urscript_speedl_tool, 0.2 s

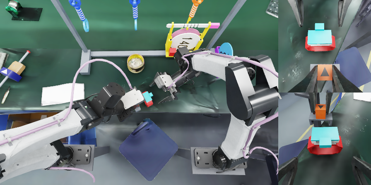R 66 661 205, -77 50 -39, -45 0 89, 82. L -28 639 151, 61 74 27, 43 -4 -90, 20. Camera 715, -1 95 30, 100 2 0

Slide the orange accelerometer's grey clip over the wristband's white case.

speedl(in_tool([0.000, -0.006, 0.003, 0.02, 0.02, 0.03]), a=5) # right
rq_move(20) # right
speedl(in_tool([-0.003, 0.000, 0.000, 0.01, -0.01, 0.03]), a=5) # left
rq_move(255) # left
